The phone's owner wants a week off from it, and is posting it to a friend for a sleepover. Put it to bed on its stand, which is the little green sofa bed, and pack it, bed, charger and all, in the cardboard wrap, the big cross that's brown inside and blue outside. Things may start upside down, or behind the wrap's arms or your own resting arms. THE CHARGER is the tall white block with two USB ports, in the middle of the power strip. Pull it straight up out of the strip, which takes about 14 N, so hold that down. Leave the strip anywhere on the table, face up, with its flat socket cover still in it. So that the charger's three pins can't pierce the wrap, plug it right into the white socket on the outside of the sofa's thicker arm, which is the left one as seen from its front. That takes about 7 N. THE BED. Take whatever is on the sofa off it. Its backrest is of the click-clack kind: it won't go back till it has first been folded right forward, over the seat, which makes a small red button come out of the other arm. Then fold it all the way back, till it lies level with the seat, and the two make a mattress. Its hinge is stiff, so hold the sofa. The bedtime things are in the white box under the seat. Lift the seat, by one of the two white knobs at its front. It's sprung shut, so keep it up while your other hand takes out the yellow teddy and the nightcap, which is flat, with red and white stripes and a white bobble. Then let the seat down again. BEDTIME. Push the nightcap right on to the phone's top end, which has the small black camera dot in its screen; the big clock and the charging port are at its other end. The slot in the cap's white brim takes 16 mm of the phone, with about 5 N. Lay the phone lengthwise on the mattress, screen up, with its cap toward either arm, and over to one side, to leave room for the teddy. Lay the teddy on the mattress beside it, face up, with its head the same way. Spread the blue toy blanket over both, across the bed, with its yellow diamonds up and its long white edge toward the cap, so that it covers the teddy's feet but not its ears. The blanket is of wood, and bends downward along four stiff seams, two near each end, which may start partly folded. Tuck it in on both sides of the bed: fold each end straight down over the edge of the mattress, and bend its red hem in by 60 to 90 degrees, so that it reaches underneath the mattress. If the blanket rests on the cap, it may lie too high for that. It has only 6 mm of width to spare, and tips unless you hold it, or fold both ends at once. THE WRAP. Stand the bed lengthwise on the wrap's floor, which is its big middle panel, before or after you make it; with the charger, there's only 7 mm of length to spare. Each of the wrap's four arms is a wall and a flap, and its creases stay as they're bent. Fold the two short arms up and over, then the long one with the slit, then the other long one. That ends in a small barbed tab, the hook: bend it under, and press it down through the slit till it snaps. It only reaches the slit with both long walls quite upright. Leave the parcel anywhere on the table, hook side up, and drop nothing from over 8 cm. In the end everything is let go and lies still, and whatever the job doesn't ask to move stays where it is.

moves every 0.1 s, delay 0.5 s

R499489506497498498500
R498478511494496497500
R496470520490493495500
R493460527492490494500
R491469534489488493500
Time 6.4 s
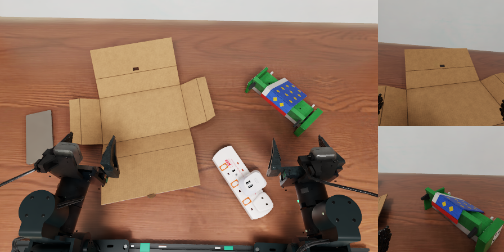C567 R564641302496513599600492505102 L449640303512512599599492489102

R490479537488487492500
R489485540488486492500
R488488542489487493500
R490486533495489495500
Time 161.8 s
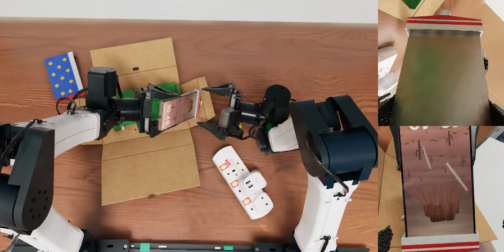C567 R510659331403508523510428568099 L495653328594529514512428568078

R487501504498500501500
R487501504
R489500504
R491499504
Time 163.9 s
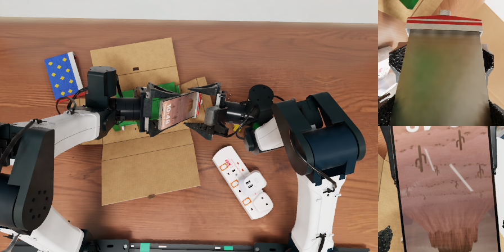C567 R503661332403508523511430571099 L495653328595529514512427568078

R499500499500499500460
R500500499500500500460
hold
hold
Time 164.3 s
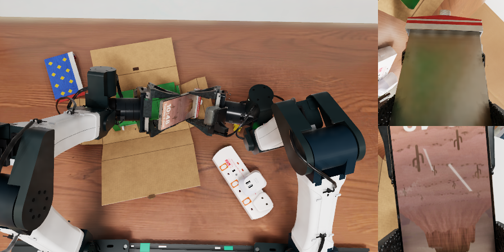C567 R503660333403508523511430571078 L495653328594529514512428568078

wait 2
L501500500501500499523
L501499500501500499523
L500501498499500499519
L500507497495500501500
L499509497495499501500
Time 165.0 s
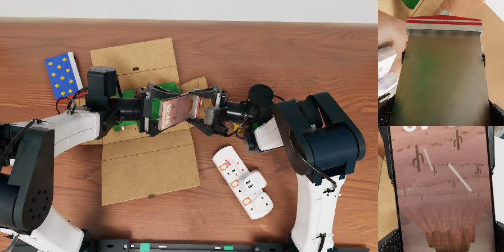C567 R503660333403508523511430571078 L495653328594529514512428568078

L499510498496499501500
L499510498496499501500
L499510498496499501500
L486504502498498502500
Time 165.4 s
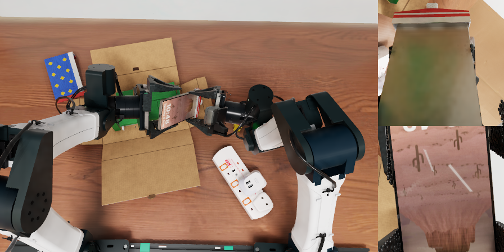C567 R503661333403508524511430571078 L496651329595527514512424564099

L473498507500498503500
L476497507503499502500
L475492502508502505500
L472491492506504508500
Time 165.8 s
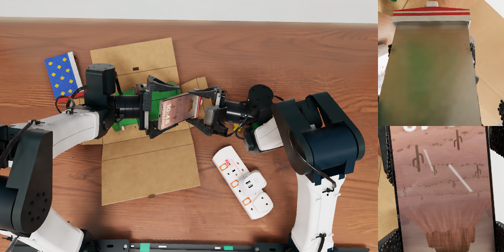C567 R503661333403508524511430571078 L496650329595527514512424564099

L474492494510504508500
L475490493517508513500
L476492484515511518500
L477497483518514522460
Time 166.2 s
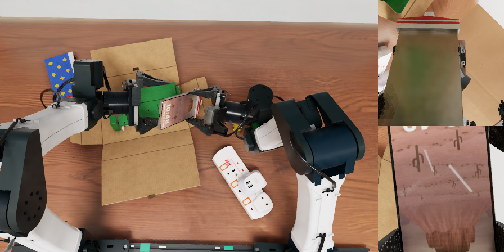C567 R503661333403508524512430571078 L488648330594529515512428569100

L479502485521517524460
L485509483519519524460
L487513481516520524466
L488515480513520524478
